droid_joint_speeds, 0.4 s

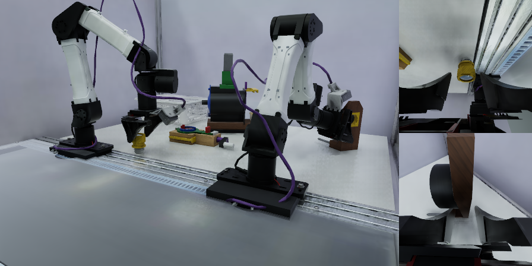R joints -6 115 43 54 34 11, 450 -440 48, 72 -65 -26, -67 -74 0, 51. L joints -71 83 48 -55 0 18, 75 129 57, 1 -2 -100, -100 -3 -1, 78. Camera -598 -497 284, 83 50 -23, 51 -86 0

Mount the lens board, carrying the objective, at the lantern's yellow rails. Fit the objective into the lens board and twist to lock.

[-0.01, -0.01, -0.01, 0.00, -0.02, 0.00, 1.00, 0.00, 0.02, 0.02, -0.01, 0.00, 0.00, 0.73]
